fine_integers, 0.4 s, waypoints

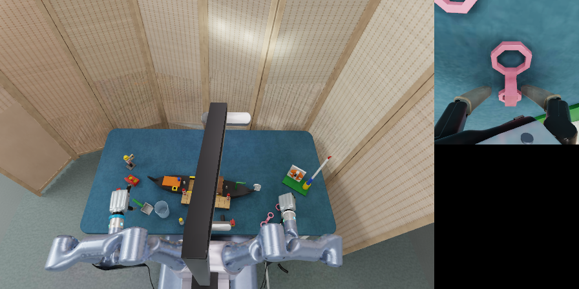R 301 -438 14, 7 -40 -91, 98 18 0, 36, tips 3 70 132, 5 128 139, -7 87 84, -25 86 81, -44 91 80. L 274 377 172, 46 -27 -85, 89 20 42, 98, tips -2 38 136, -2 153 144, 11 83 87, 29 83 82, 48 89 80. Camera -164 -31 1333, 55 0 -83, 2 -100 2
30131,-43835,1371,17884,21495,-3855,3610,315,6975,13210,505,12838,13919,-690,8678,8373,-2514,8630,8084,-4429,9084,8016,27402,37744,17244,16954,19554,1405,9793,-152,3796,13613,-215,15289,14411,1112,8285,8692,2896,8347,8225,4776,8948,8001

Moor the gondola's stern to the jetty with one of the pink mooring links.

30206,-43703,1281,17817,21541,-3833,0,271,8009,12919,536,11711,13530,-690,8678,8372,-2514,8630,8084,-4429,9084,8015,27402,37743,17244,16954,19553,1405,9800,-146,3780,13609,-214,15281,14413,1113,8285,8692,2896,8347,8226,4776,8948,8001
